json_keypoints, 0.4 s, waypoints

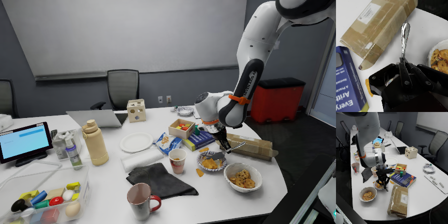R 430 -19 71, -19 -39 -90, -88 48 -2, 7. Camera 18 590 630, 77 -48 -42, -56 -83 -7
{"arm": {"points": [453.3, 28.2, 179.1, 441.6, -25.1, 71.5, 418.3, -12.5, 71.0]}}

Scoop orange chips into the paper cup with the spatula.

{"arm": {"points": [464.7, 30.3, 174.0, 443.7, -14.9, 64.4, 426.1, -5.0, 65.6]}}
